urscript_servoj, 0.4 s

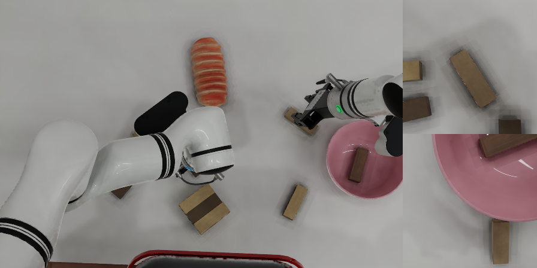R joints 44 90 -129 -64 71 56 157, 413 -168 80, 20 28 -94, -82 58 0, 36. L joints -74 -121 154 48 -59 -65 -115, 321 46 19, 13 12 -98, 64 -77 0, 29. Camera 104 15 1061, 25 1 -97, 4 -100 0
servoj([0.7657, 1.5652, -2.2540, -1.1239, 1.2315, 0.9706, 2.7354]) # right
rq_move(105) # right
servoj([-1.2844, -2.1152, 2.6958, 0.8321, -1.0377, -1.1285, -2.0139]) # left
rq_move(135) # left

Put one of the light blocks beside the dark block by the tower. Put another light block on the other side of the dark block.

rq_move(103) # right
servoj([-1.2722, -1.9976, 2.6469, 0.9705, -1.0787, -1.1971, -2.0865]) # left
rq_move(139) # left
